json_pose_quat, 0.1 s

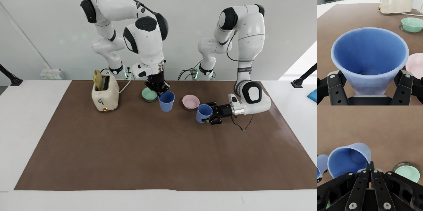R 540 -26 256, 3 14 -99, -41 -90 -14, 3. L 563 227 93, -1 -93 -36, -100 2 -2, 73. Camera 995 -37 788, -59 1 -81, 0 100 1
{"right": {"position": [0.540, -0.026, 0.256], "rotation": [0.071, -0.975, 0.213, 0.002], "gripper": 0.003}, "left": {"position": [0.563, 0.227, 0.093], "rotation": [0.396, 0.574, -0.592, 0.404], "gripper": 0.073}}

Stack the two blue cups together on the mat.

{"right": {"position": [0.549, -0.011, 0.253], "rotation": [0.051, -0.973, 0.224, -0.012], "gripper": 0.000}, "left": {"position": [0.570, 0.182, 0.088], "rotation": [0.417, 0.553, -0.618, 0.372], "gripper": 0.033}}
